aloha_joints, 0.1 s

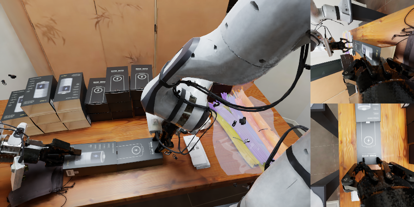R joints 27 -4 9 -162 65 160 62, 308 -76 66, 0 38 -93, 100 1 1, 50. L joints -38 13 57 -158 -70 103 77, 300 218 83, 2 -88 -48, -2 48 -88, 41. Camera -117 6 720, 70 -12 -70, -17 -99 0
[-0.657, 0.225, 0.997, -2.760, -1.217, 1.802, 1.336, 0.46, 0.465, -0.067, 0.153, -2.826, 1.128, 2.785, 1.080, 0.57]

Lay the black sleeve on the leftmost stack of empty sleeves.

[-0.557, 0.350, 0.941, -2.707, -1.247, 1.605, 1.414, 0.27, 0.465, -0.058, 0.152, -2.832, 1.134, 2.793, 1.068, 0.57]
